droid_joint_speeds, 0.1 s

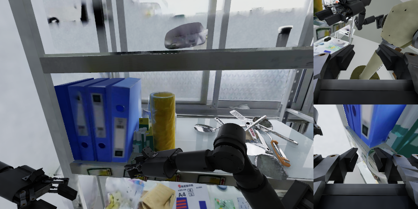R joints -36 98 52 -107 33 88 12, 506 103 35, 51 70 -50, 81 -59 0, 36. L joints -118 -64 81 -103 -120 110 26, 363 269 37, -25 -95 -19, -92 17 36, 54. Torso joints 124. Base. Camera 106 1 403, 95 3 -32, 2 -100 -2

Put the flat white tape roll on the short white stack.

[-0.10, -0.03, -0.07, 0.00, -0.05, -0.11, -0.01, 0.58, 0.00, 0.00, 0.00, 0.00, 0.00, 0.00, 0.00, 0.29, 0.000, 0.000, 0.000, 0.00]
